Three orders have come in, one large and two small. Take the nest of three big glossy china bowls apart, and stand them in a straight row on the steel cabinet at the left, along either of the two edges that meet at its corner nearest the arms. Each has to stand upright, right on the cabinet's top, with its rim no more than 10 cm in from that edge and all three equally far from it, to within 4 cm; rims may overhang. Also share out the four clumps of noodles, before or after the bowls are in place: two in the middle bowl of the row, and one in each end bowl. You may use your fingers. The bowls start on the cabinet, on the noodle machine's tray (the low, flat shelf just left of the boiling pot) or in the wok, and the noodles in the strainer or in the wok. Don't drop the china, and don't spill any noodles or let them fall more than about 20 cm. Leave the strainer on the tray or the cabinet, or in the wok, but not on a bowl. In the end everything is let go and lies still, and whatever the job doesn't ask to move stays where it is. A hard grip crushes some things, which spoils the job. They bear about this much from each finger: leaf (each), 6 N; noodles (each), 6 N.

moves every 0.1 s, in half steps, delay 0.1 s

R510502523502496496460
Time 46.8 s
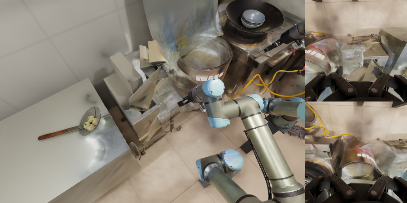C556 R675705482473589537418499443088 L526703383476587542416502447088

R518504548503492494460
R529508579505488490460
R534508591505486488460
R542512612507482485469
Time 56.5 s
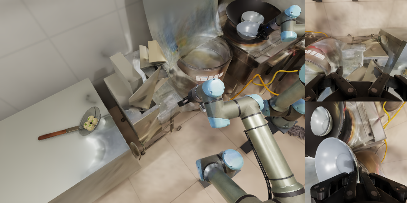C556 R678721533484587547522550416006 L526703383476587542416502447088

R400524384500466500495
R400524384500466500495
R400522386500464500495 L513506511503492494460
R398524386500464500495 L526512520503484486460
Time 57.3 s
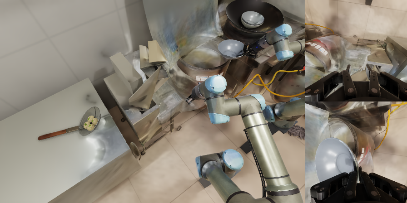C556 R642729492465587536556550434006 L535707389481589542429517432041

R389520395500462500495 L573534559507456465492
R387520397500462500495 L573534559509456465500
R385520399500460500495 L573534559509454463500
R385522399500460500495 L573534559509454463500
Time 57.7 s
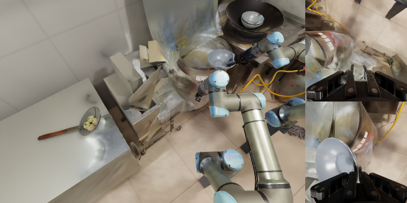C556 R622732473458587527570550449006 L548713400490590542456534417026

R383522401500460500495 L571532559507456465500
R382518403500460500495 L569532557507458465500
R386516407500460500495 L558526547507466472500
R392516410500462500495 L545522536506472476500
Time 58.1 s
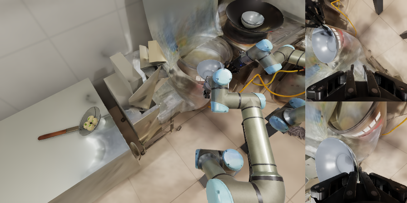C556 R601736455453587515581550468006 L560718410498589545488545411026

R416512430500470500495 L524512520503486488500
R436508448500478502495 L509506507501494494500
R470504477500490502495
R485502489
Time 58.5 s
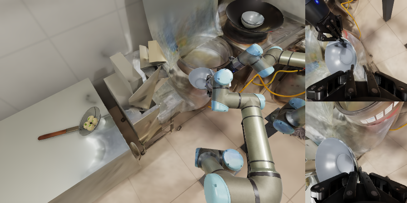C556 R587738443450587507585550482006 L564721414500588547500547412026

hold
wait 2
L501516508
L501532516502500500500
L501558530504498500500
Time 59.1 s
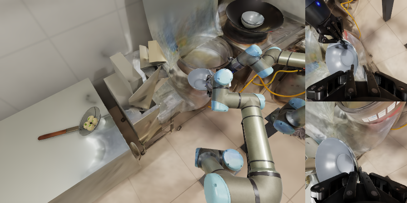C556 R586738443450586506585550483006 L564722414500588547500547412026

L501568534504498502500
L499568534
L499556530
L500546524
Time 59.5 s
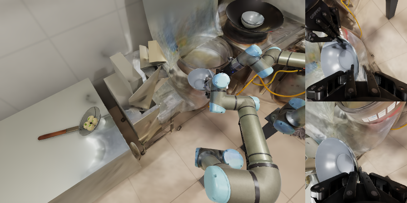C556 R586738443450586506585550483006 L564732420499587549500549413026

L500542522
L499526512
L499512506
L500502500500500500474
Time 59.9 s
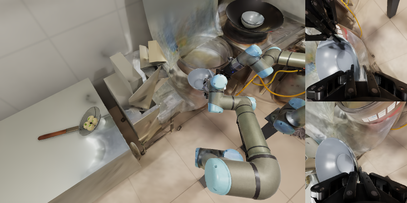C556 R586738443450586506585550483006 L564739424499587548500548413026

L500502498500500500474
L500502498500500500475
L500500500502500500492
L500500500502500500492
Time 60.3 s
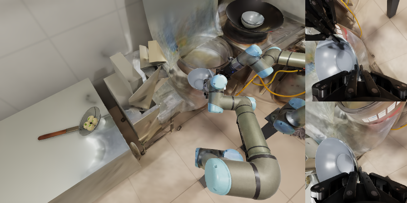C556 R586738443450586506585550483006 L564739423499587548500548413008

L500500500500500500492
hold
hold
hold
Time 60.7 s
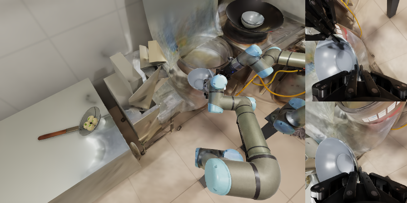C556 R586738443450586506585550483006 L564739423499588548500548412008

hold
R500500500500500498521
R500500500500500498521
R500500500500500500521
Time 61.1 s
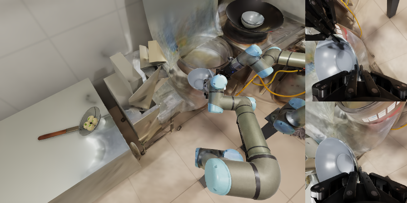C556 R586738443450586506585550483011 L564739423499587548500548413008

R502502502500500500511
R512484501
R522462498
R542428500
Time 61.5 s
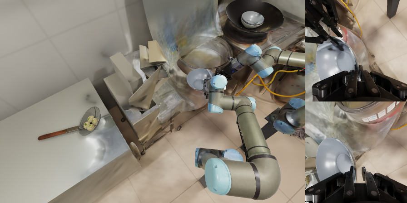C556 R587737442450587506585550483027 L564739423499587549500549413008

R554410499500502500500
R577416533502510502500 L488500483500494500493
R591436563502518502500 L475500464500488500493
R604462596502524502500 L451502425500474498493
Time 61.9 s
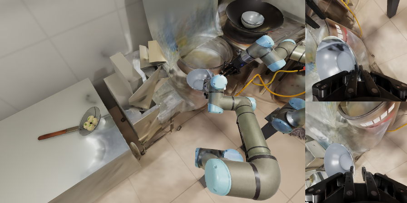C556 R598723445450586508584550481027 L563739422498588548502548412008

R605474602500526500500 L435502402500466498493
R604478610500528502500 L414504384498458498493
R605480608500528502500 L406506385498456500493
R604478610500528502500 L394510390498454500493
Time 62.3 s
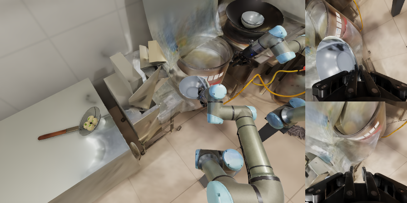C556 R616718464452586516580551467027 L551739405489588546520548415008

R604480612500528502500 L387510395500456500493
R602484614500528502500 L378510402500458500493
R602488616500528502500 L378512406500458500493
R600492618500528502500 L376514412500458500493
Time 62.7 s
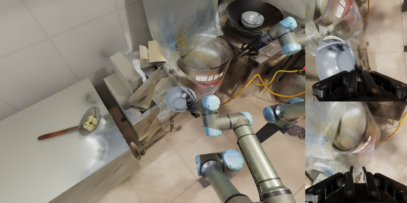C556 R635715484454585524572552454027 L531741386477588541543547423008

R597494619500528502500 L373516416500458500493
R595496619502528502500 L371516418500460500493
R593498621502528502500 L371514420500462500493
R593502623500528502500 L369512420500462500493
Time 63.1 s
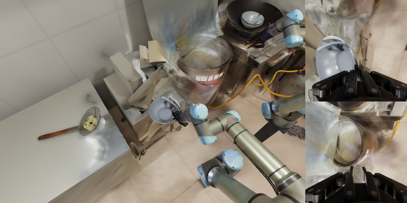C556 R652714505458585532562553442027 L508744371467588534561547437008

R591504625500528502500 L369512422500464500493
R591506625500528500500 L368512424500466500493
R591508625500528500500 L368510426500468500493
R591508625500528502500 L366510425500470500493
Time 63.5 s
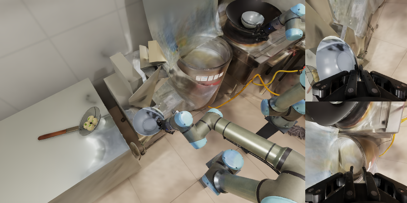C556 R669715527464584539551553432027 L484747357460588525574547452008

R589510627500528502500 L366512425502472500493
R589512627502528502500 L366512427502474500493
R587514628500528500500 L366512429500476500493
R589514627500528502500 L364510431500478500493
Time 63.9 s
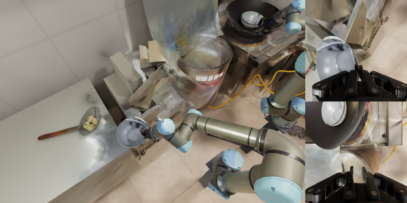C556 R684717550470584545538554425027 L460749343457588518581547466008

R587512628500528502500 L364512431500480500493
R589512627500528502500 L364510431500482500493
R589512627500528502500 L364510433500484500493
R589514625500528502500 L362510433500484502493
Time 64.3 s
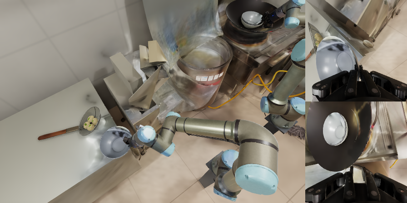C556 R702719575478584550522554419027 L433751330455588512585547477008

R587516624502528502500 L364512431500482500493
R577524622500528500500 L364512431500482500493
R571534619500528500500 L364512431500482500493
R547556603500526502500 L364514433500484500493
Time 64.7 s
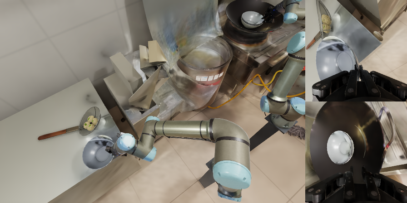C556 R716723597487584553507554416027 L408753317454588507587547486007

R528574591500524502500 L364512433500484500493
R506572563500520502500 L364512431500484500493
R502560548500516500500 L364512431500482500493
R498532522500508500500 L364514431500482500493
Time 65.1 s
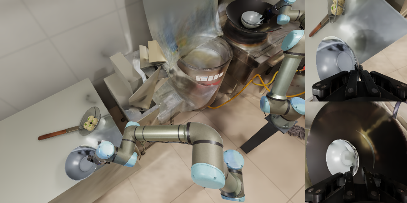C556 R720734610493583555496555416027 L387755307453588503588547494007

R499518510 L364514431500482500493
L368516432500484500493
L371516434500484500493
L389530440500486500493
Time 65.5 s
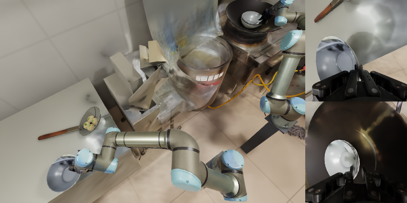C556 R720736612494583555494555416027 L362757295453588498588547503007

L402544447500490500493
L437554462
L456552472
L483532488
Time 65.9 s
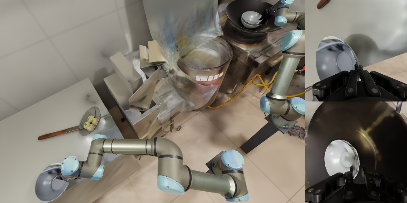C556 R719736612494583555494555416027 L346764286453588495588547508007

L491512493
hold
hold
hold
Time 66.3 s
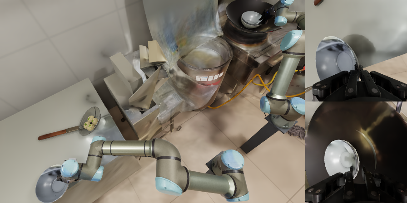C556 R719737612494583555494555416027 L345768285453588495588547508007

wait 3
R497518512 L500512504
R496536524 L499526506498498502493
R495552538500500498500 L501532506
R494552540 L501532506
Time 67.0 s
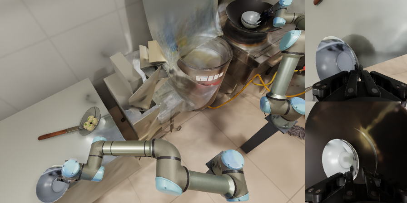C556 R719741614494584554495554416027 L345770285453588494588548508007

R495544534 L500516504
R498532526 L500506504
R499514514 L500506504
R499504506 L500506504
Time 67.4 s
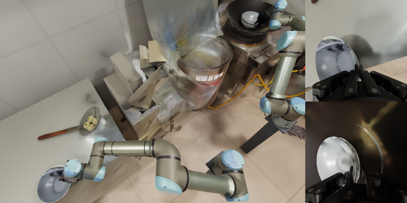C556 R718749619495584554495554416027 L345772286452588494587548509007

R500496502500500500474 L500504504
R502496500500500500474 L500504504
R502496500500500500475 L500504502
R502498500500500500489 L500504500
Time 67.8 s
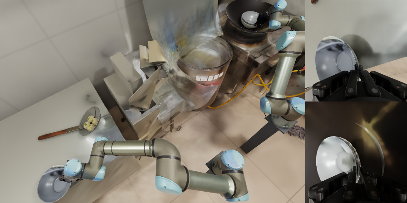C556 R718749620494584554495554416009 L345772286452588494587548508007

R500486496486500499495
R501474492474500500500
R503464490464498499500
R503466490466498501496
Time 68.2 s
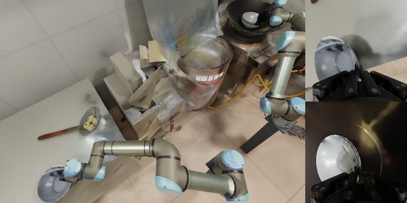C556 R718747619495589546495545411005 L345773286453588494587548508007

R503476494478498500496
R500490498490500501496
hold
hold
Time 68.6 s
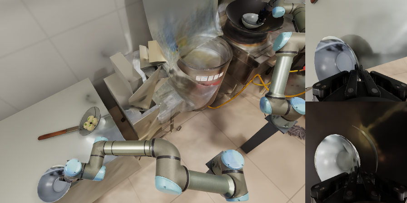C556 R718743618494594534496534406005 L345773286453588494587548508007

hold
hold
R500498500502500500518 L500500500498500500520
R500498500502500500518 L500500500498500500520
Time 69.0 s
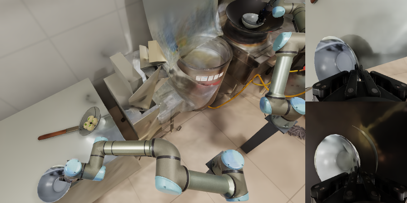C556 R718743618494594534496533406005 L345773286453588494587548508007

R500498500500500500518 L500500500498500500520
R500496500500500500507 L500500502500500500508
R500508504 L510484503
R499526508 L520466504
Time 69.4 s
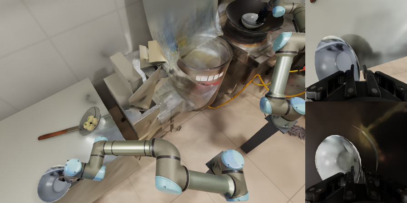C556 R718743618494594534496534406023 L345773286453588493587548508027

R499530512 L537432513502498500540
R497534512 L544408520504494502540
R497524508 L541408558512476501539
R498512504 L532420593520460502525
